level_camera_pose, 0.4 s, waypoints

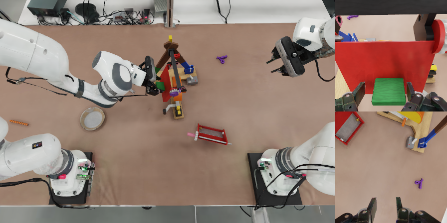R 401 541 391, -12 95 28, -41 -31 86, 32. L -47 768 435, 63 76 13, 18 1 -98, 69. Camera 934, -1 94 35, 100 1 0
R600635348488595528459469586032 L488692359563576513518501402069

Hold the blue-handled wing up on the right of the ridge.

R600635348488595528459469586033 L485688358563577512518501402073
